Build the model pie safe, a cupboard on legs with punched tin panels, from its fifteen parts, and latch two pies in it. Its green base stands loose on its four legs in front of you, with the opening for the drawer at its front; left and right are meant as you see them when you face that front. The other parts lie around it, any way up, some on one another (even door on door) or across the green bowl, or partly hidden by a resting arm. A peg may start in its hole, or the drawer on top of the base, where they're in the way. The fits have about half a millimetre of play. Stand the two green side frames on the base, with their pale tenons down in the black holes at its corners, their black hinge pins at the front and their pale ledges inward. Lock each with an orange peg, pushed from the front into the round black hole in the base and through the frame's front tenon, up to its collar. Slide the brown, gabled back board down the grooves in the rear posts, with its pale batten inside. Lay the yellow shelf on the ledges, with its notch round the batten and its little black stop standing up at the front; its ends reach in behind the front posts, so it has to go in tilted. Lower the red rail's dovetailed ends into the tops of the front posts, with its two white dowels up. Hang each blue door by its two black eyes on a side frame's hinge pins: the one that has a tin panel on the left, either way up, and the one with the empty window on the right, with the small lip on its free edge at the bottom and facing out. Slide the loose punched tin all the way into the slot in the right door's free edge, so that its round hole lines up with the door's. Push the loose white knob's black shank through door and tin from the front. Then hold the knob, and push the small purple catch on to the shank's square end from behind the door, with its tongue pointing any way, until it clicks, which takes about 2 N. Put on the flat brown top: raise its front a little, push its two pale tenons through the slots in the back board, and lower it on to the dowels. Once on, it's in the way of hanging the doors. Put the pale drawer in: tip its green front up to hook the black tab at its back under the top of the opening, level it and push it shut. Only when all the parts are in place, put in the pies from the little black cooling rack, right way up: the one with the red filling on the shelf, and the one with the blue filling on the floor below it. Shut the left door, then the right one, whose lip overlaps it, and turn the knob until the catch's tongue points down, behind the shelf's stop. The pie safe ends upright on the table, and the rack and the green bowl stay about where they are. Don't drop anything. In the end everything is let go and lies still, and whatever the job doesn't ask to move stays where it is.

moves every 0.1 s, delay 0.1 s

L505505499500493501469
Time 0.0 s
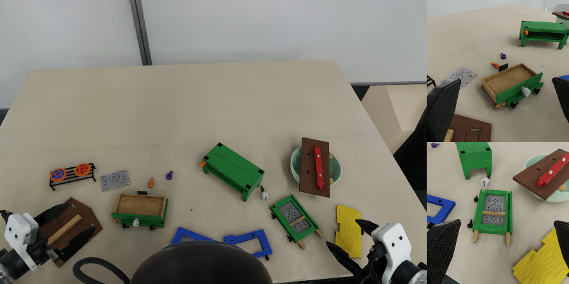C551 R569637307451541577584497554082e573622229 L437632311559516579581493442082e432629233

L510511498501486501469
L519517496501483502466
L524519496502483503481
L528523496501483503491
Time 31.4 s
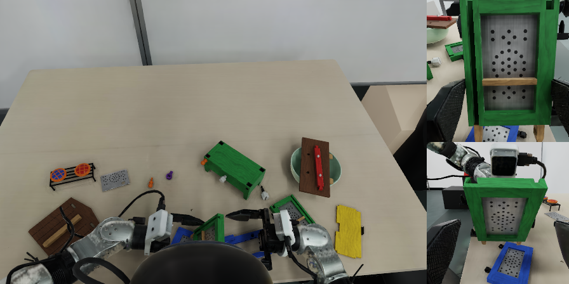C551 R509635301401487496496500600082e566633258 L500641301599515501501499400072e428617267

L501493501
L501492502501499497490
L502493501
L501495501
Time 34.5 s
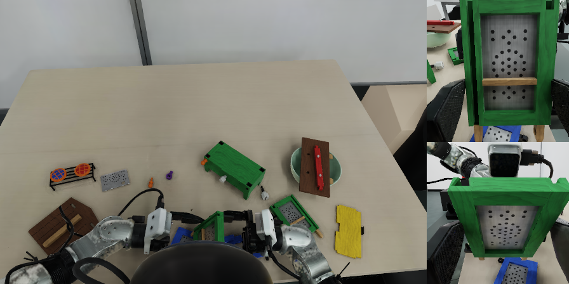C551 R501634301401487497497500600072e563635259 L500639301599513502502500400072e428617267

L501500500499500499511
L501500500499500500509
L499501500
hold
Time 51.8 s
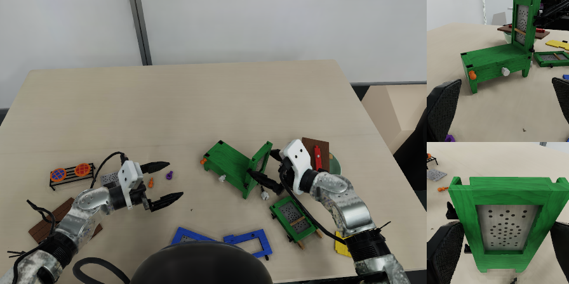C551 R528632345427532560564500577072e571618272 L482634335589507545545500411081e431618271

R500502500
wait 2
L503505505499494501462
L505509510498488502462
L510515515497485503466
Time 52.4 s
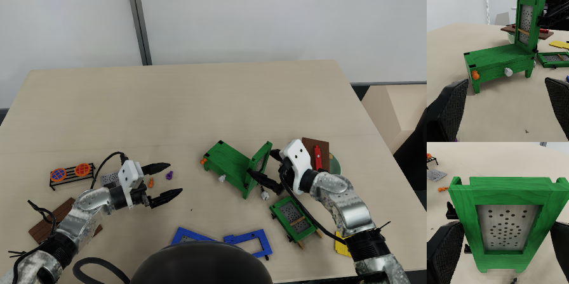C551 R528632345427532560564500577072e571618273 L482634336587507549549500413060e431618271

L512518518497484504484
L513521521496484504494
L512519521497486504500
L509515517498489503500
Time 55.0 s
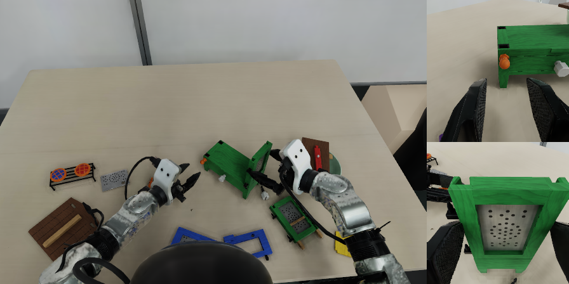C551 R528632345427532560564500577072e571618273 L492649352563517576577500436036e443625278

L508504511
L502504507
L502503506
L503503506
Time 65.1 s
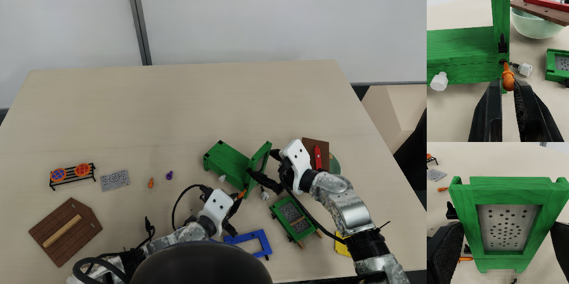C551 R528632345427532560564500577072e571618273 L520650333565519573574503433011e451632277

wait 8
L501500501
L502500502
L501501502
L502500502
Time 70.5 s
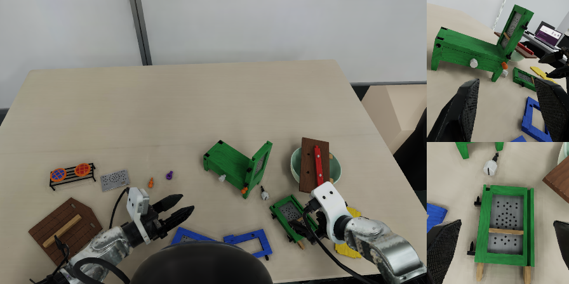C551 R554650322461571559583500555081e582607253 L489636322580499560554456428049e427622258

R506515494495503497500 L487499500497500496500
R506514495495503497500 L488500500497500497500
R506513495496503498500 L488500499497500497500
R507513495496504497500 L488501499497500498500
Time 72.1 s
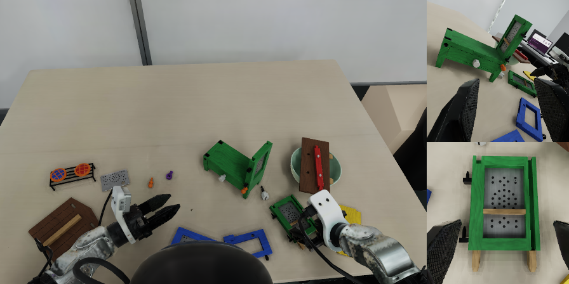C551 R557657319469577555587499550081e581609254 L482635322581496559549448430049e425620256

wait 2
R497505505
R495508509501499501500
R496511509
R499509505
R499507504
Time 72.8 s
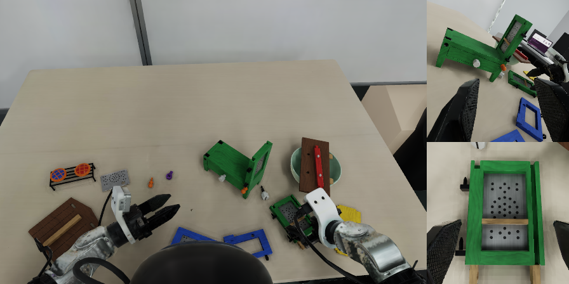C551 R555660322468577556587500550081e580612256 L482635322581496559549448430049e425620256

R498506504
R497507505
R498507505
R498506505
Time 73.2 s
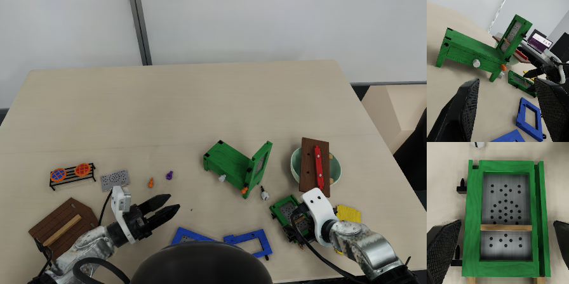C551 R555662324468577556587500550081e579614257 L482635322581496559549448430049e425620256

R498505505
R498503503
R499502502
R499500501500500500460
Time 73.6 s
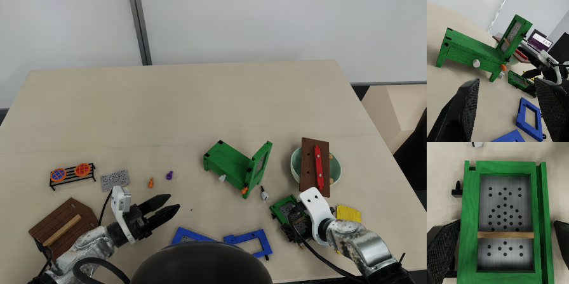C551 R554664325468577556587500550081e578615259 L482635322581496559549448430049e425620256

R499500500500500500460
R499500500500500500460
R499500500500499500460
R499500499500499500460
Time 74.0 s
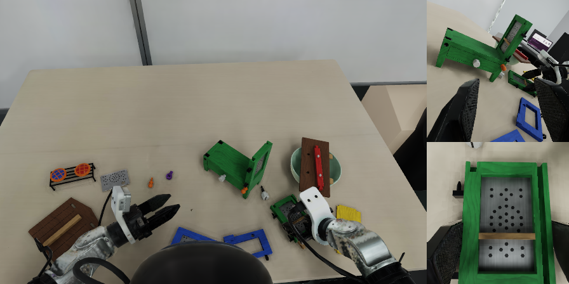C551 R554664325468577556587499550072e578615259 L482635322581496559549448430049e425620256

hold
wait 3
R497492497 L512501491500500499481
R494484495 L524502481500499499481
R494482496 L527500479501500499489
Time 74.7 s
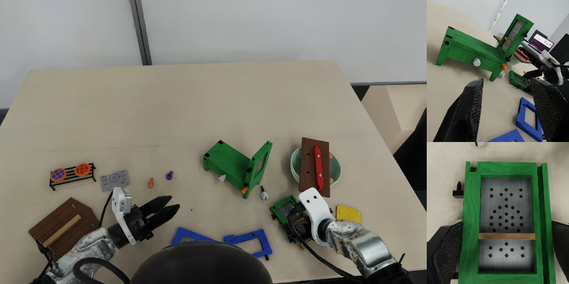C551 R554663324468577555586499551072e579615258 L484635320580496560550447431037e426620256

R484485489503500501490 L518498486
R476490481505499502490 L508498494
R474490481505498503490 L505500497
R474486487511497504490 L504501497
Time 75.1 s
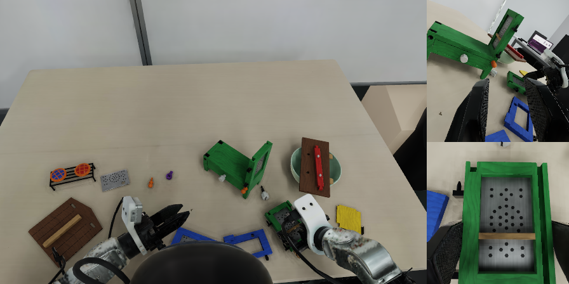C551 R549660318468577556586499551072e580614254 L489635317579496561550447431031e426622254

R473485489516496505490 L504501497
R471484490519494506490 L503500498
R472480496522493506490 L502500498
R471479498522492506490 L502500499
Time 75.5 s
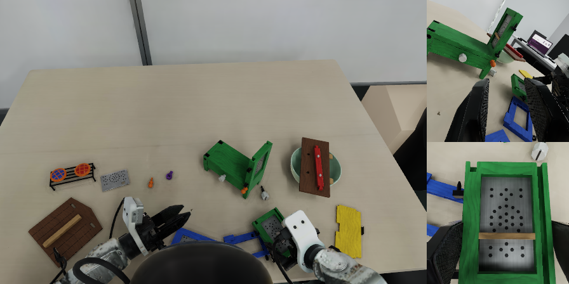C551 R540657312460565564583496555072e580616245 L489635317580496560549448431031e426622254

R470480498522492507490
R470482498521492507490
R470484499520492507490
R470485501519491507490
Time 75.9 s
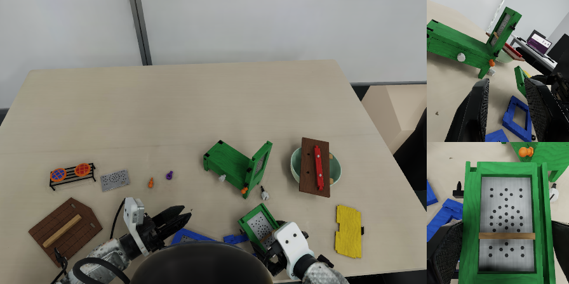C551 R530651311450544575579489560072e577620240 L490635316580495560549448430031e426622254

R471487503519491508490
R471487505518491508490
R471488505517491508490
R471489507516492508490
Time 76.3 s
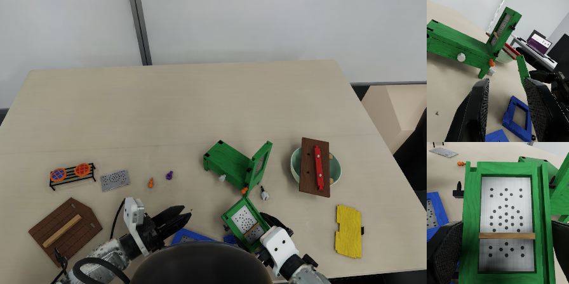C551 R521646313439521577575482564072e572627240 L490635316580495560549448430031e426622254

R471489508516492509490
R472489510516492509490
R474491510515492508490
R480494506510494506490
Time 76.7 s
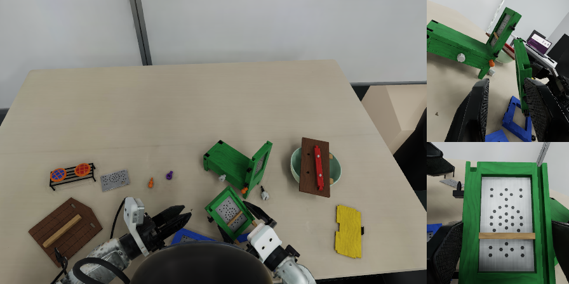C551 R511642318432499573571477566072e566634245 L490635316580495560549448430031e426622254

R484495506506496504490
R487495507503497503490
R487494507502498503490
R489496505
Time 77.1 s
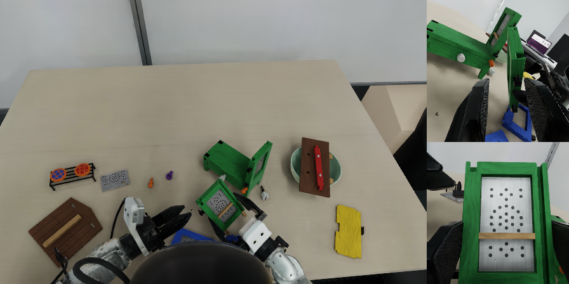C551 R506640321429490570570474567072e562637250 L490635316580495560549448430031e426622254

R490496504501499502490
R491496505
R491496505502499502490
R491496505
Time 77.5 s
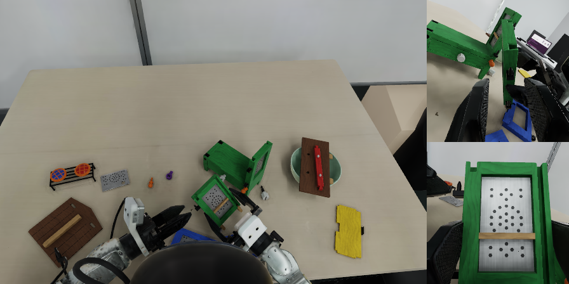C551 R504639324429489570570474567072e560638252 L490635316580495560549448430031e426622254

R492496503
R493496500
R495497499
R495497499
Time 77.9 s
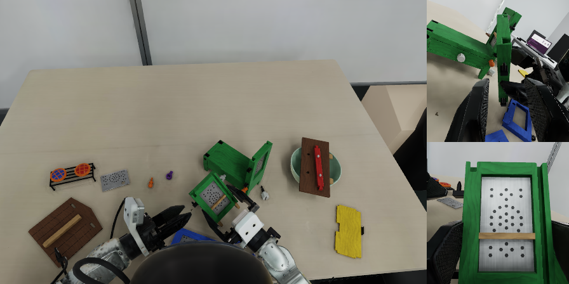C551 R503639325429488569570473567072e559639254 L490635316580495560549448430031e426622254

R496497499
R496497499
R497497499
R498498499
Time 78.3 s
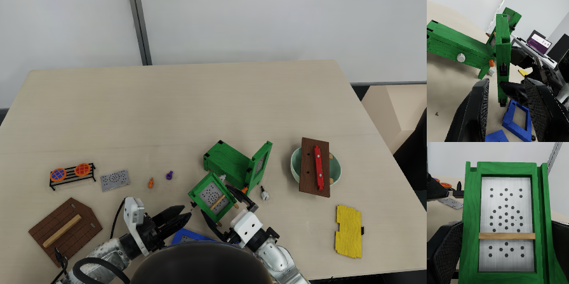C551 R502639325429488569569474567072e559639254 L490635316580495560549448430031e426622254

R498498499
R499498499
hold
hold
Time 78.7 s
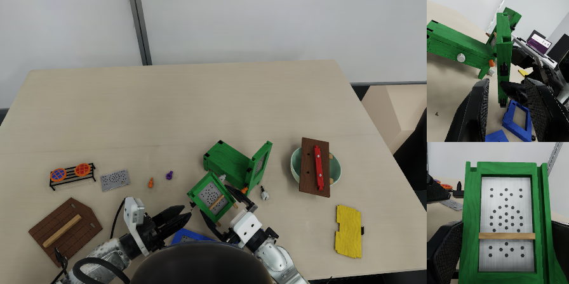C551 R502638325429487569569474567072e559639254 L490635316580495560549448430031e426622255

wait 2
L505500504
L510501508500501500500
L512503509
L507504506
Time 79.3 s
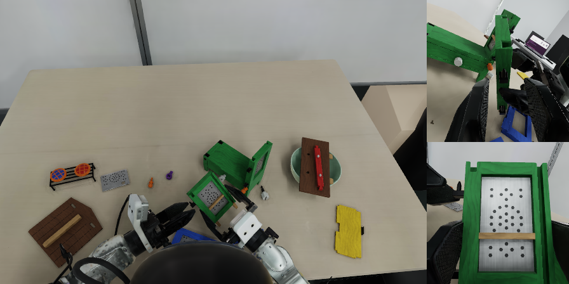C551 R502638325428487569569474567072e559639254 L492634318580494559548448429031e428623256

L505503505
L505502505
L506501505
L506501505
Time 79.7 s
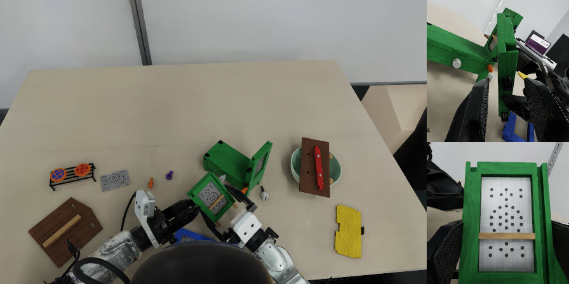C551 R502638325428487569569474567072e559639254 L495635320581495559548448430031e429625259

L506501505
L506501505
L504501503
L501501502
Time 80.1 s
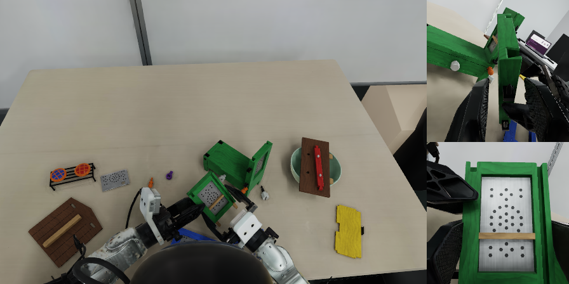C551 R502638325428487569569474567072e559639254 L497635322581495559548448430031e431626260

L500501501501500500469
L500500501501500500469
L500499500501500500483
L500499500501500500487
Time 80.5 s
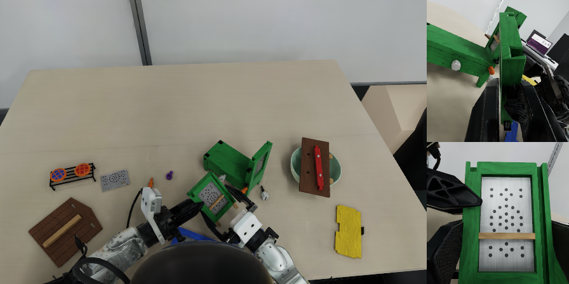C551 R502638325428487569569474567072e559639254 L497636322580495559548448430014e431626261

L500499500501500500487
L500499500500500500487
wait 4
R500500500500500500514
R500500500500500500511
R500501500500500500509
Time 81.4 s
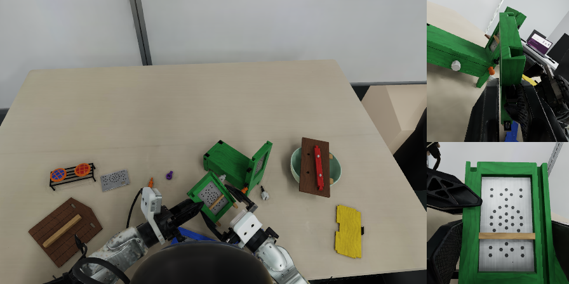C551 R502638325428487569569474567077e559639254 L497635322581495559549448430014e431626261

hold
hold
hold
R505502495
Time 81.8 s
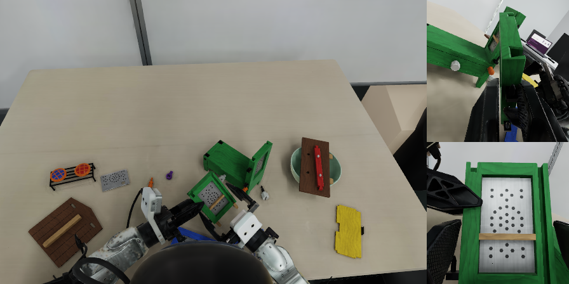C551 R502638325428487569569474567081e559639254 L497635322581495559548448430014e431626261

R511503489
R513502487 L500488507
R511498489 L501474515501499501490
R509497491 L501468518
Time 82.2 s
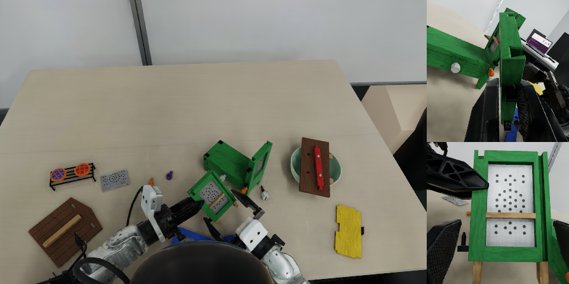C551 R506640322429488569570473567081e561638250 L498634323581497558548448429014e431625262

R511501489 L500465524503496504490
R513504487 L499464530505493508490
R514498492 L502478520502496510490
R523496500498501502500 L500484520501496510490
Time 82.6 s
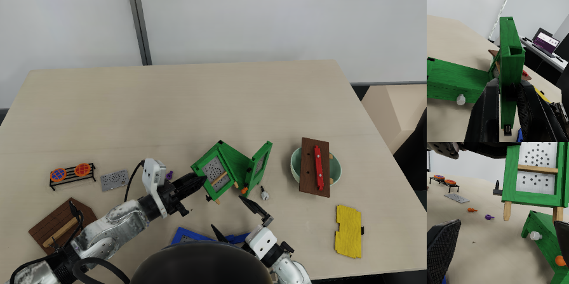C551 R510640318428488569569473567082e564636247 L498622331579500561554456429014e431619269

R533495507496501502500 L499485522502495510490
R535494509495502502500 L499486522503495510490
R536495514492503503500 L499490522503495510490
R537494517490503503500 L500492523503495511490
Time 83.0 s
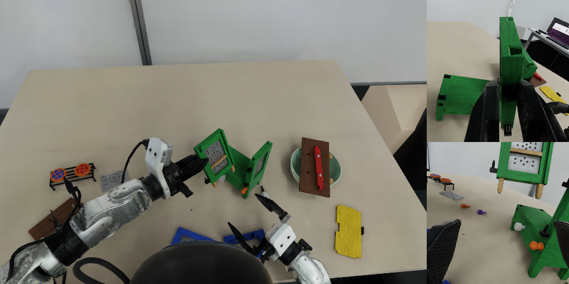C551 R519639320429490569569477568082e568633246 L499616338576508564562466430014e432614275

R538495519489504503500 L500493524503495511490
R538493521489504503500 L500496525504494512490
R538493523488504504500 L499499525504494513490
R537493524488504503500 L499499525504494513490
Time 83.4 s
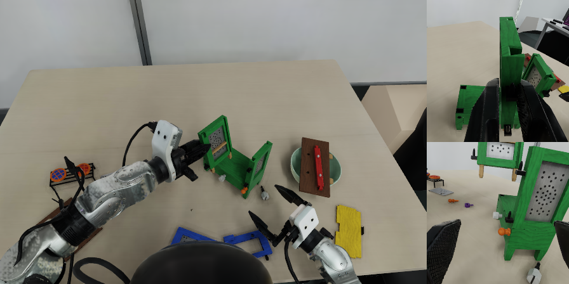C551 R531637326430498572571487569082e572628249 L500613345572515568569478431014e436610280

R537493524490504503500 L499503526504494513490
R536493523492504502500 L499506526504494512490
R534493521494504502500 L498507524504495511490
R527495516495503501500 L497504519504496508490
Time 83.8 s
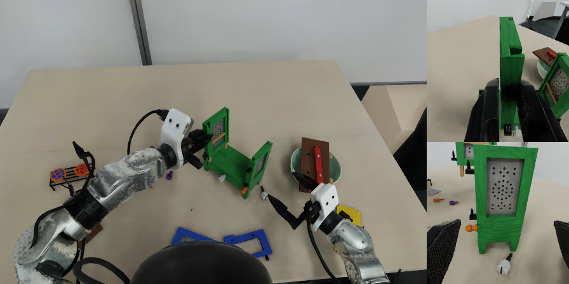C551 R542635334432505573573497568082e575624254 L500614353565523572575491435014e440607285

R518496509498502501500 L498506516503497505490
R511497505 L500508514502498503490
R507496503 L501507513503499502490
R505494503 L500504511503499501490
